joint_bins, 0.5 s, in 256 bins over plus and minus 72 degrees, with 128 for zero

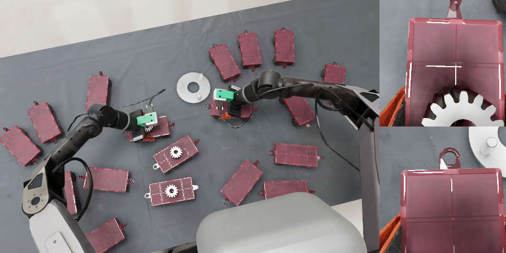R joints 24 144 -85 -10 -51 -11, 503 -125 68, 16 47 -87, 94 -35 -1, 75. L joints -22 150 -105 -12 59 59, 502 159 35, -6 -49 -87, -100 8 3, 75. Camera 214 82 923, 28 -8 -96, -26 -97 0

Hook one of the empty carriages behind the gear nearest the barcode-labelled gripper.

129 151 109 144 121 96 159 131 131 131 135 123 115 158
